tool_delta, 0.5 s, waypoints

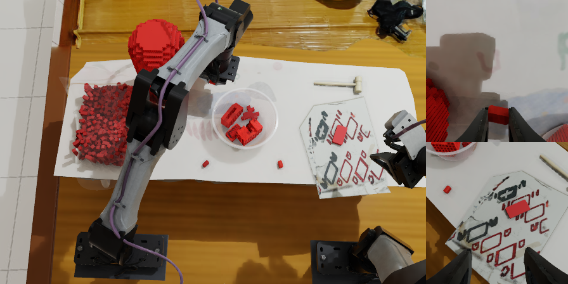R 346 759 245, -45 77 46, 72 1 69, 42. L -10 887 481, -12 99 1, 96 12 -24, 16. Camera 933, -1 94 33, 100 1 0

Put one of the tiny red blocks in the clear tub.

R499500500500499499500 L492512448495513479484
